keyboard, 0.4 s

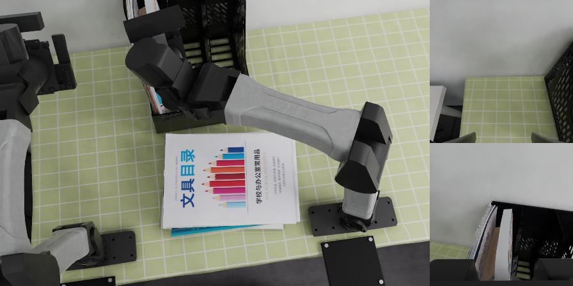R -106 704 423, -29 37 88, 95 -3 32, 18. L -330 737 380, -11 68 73, 99 2 14, 74. Camera 978, 0 95 31, 100 0 0

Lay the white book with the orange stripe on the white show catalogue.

R> d5 r43 s14 j1 x18
